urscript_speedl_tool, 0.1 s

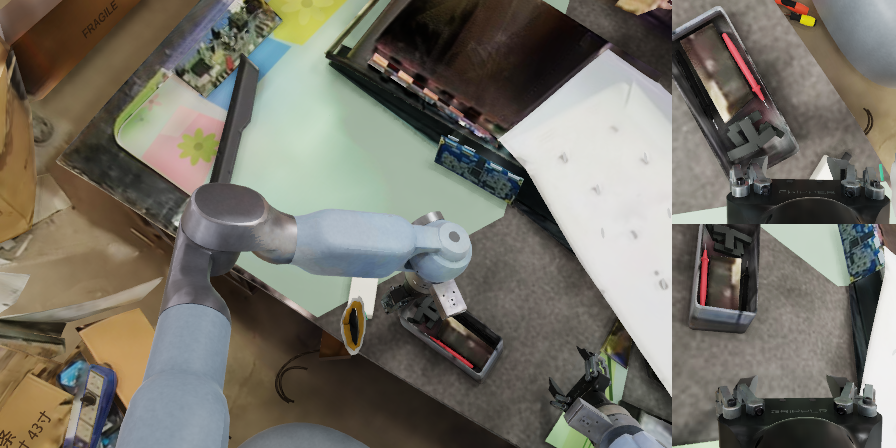R 423 1248 185, -3 78 62, 56 -50 66, 76. L 133 1291 304, -11 99 -7, -92 -13 -38, 67. Camera 1669, 0 94 35, 100 0 0

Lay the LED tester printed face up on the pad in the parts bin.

speedl(in_tool([0.000, 0.000, 0.000, 0.00, 0.00, 0.00]), a=5) # right
rq_move(68) # right
speedl(in_tool([-0.138, 0.146, 0.021, 0.39, -0.59, 1.08]), a=5) # left
rq_move(67) # left
